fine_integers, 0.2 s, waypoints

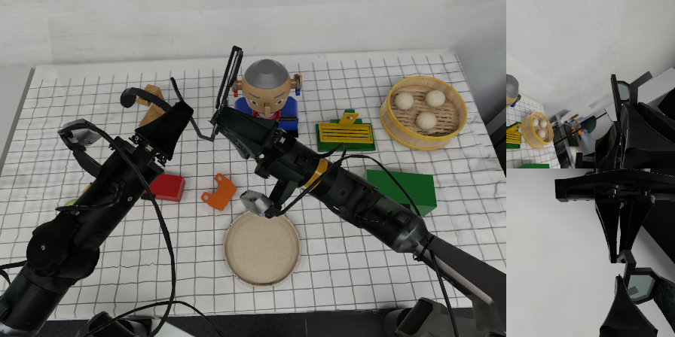R 257 44 488, 36 81 46, -45 -29 85, 31. L 265 99 497, 75 -63 17, -44 -29 85, 7. Camera 4 3 857, 44 1 -90, -3 -100 -3
25661,4409,48785,886,13708,21272,3120,26527,9943,49688,14797,2510,11550,650

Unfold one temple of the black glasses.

25602,4198,48883,957,13637,21223,2016,26409,10149,49884,14746,2534,11631,492
